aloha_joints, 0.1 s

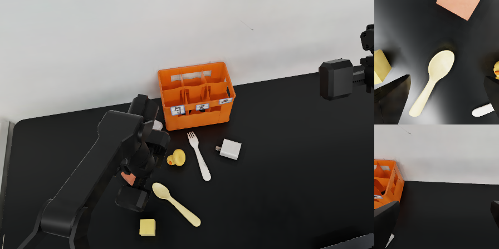R joints -1 70 74 -44 0 0, 353 -305 328, 76 -2 -65, -2 -100 0, 85. L joints -28 114 89 -66 8 -86, 319 103 77, -8 -12 -99, 85 -53 0, 70. Camera 81 79 740, 48 -13 -87, -26 -97 0
[-0.482, 1.994, 1.559, -1.145, 0.144, -1.492, 0.81, -0.013, 1.218, 1.288, -0.772, 0.007, -0.002, 0.99]

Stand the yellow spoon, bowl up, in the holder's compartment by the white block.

[-0.496, 2.006, 1.565, -1.156, 0.148, -1.376, 0.53, -0.013, 1.218, 1.288, -0.772, 0.007, -0.002, 0.99]
